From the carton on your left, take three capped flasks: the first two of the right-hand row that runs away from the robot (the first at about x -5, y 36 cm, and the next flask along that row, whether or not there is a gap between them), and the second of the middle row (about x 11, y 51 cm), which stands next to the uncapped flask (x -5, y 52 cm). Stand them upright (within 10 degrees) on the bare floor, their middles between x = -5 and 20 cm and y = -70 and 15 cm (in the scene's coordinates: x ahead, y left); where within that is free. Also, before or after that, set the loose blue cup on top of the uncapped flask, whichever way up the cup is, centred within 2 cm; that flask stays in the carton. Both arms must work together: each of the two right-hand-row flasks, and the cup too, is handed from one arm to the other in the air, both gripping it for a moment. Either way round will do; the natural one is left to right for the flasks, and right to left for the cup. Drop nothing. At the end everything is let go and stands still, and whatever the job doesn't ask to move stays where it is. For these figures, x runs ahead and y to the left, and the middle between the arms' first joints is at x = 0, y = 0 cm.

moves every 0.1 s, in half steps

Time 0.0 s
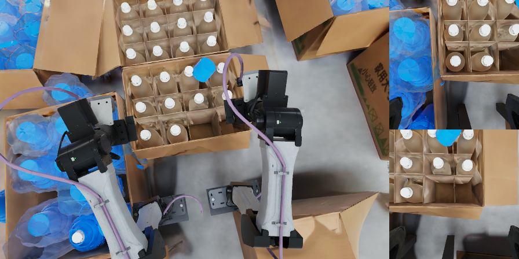C577 R542664306490588546598501519090 L447665289492589544598500518090

L484510483500490500500
L467520463502480501500
L437536430503462503500
L416540409507450504500
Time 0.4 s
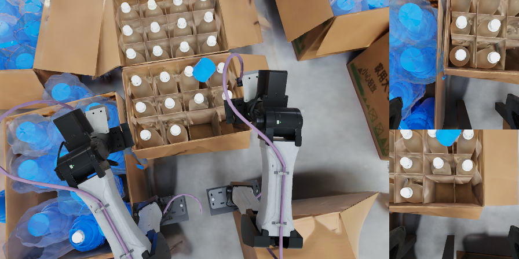C577 R542664306490588546598501519090 L441671281488590541595499531090

L404542398509444507500
L399544401509442507500
L405548404509444507500
L409552403509444507500
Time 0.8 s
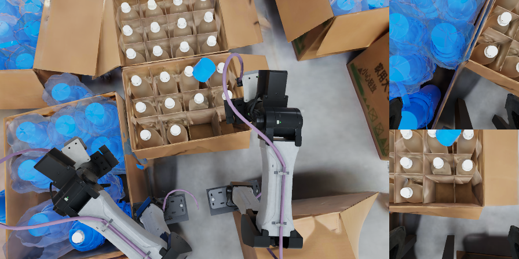C577 R542664306490588546598501519090 L426681262473590534577499564090

L423556399507442506500
L432560395506440508500
L454566393505436505500
L467572389503430503500
